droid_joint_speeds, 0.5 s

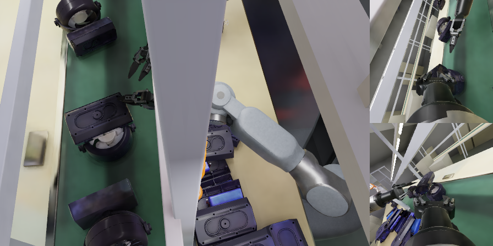R joints -19 46 -28 58 82 -24 -37, 688 -197 152, 58 75 -32, 48 -63 -61, 81. L joints 33 -81 11 -82 49 31 29, 717 -78 210, 87 -35 -35, -43 -18 -88, 23. Camera 593 441 992, -5 -47 -88, -99 11 0

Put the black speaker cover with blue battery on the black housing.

[0.00, 0.00, 0.00, 0.00, 0.00, 0.00, 0.00, 0.20, 0.05, 0.04, 0.01, -0.11, 0.01, 0.05, 0.03, 0.77]
